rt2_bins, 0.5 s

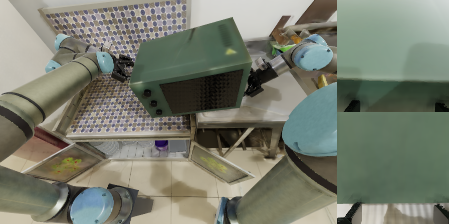R 605 -203 212, -11 67 -74, 99 15 -1, 88. L 541 284 338, 13 -84 -53, -99 -15 0, 88. Camera 71 1 752, 54 19 -82, 19 -98 -9

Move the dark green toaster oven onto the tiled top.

0 128 130 133 128 128 128 0 127 134 121 128 128 128 0
